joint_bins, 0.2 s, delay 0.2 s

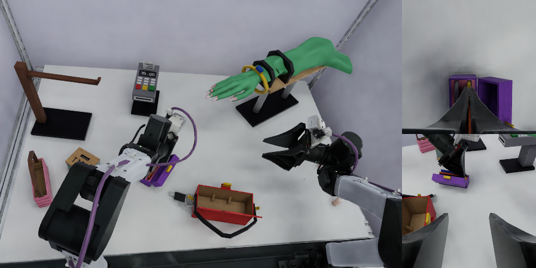R joints -6 79 31 51 -77 5, 300 -167 205, 31 95 3, 95 -31 -1, 50. L joints -26 95 51 1 6 3, 368 114 59, 62 -40 -68, -54 -84 0, 3. Camera -118 200 859, 56 -21 -80, -11 -98 18

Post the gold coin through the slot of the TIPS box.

128 128 128 128 128 128 145 128 123 136 114 128 128 0
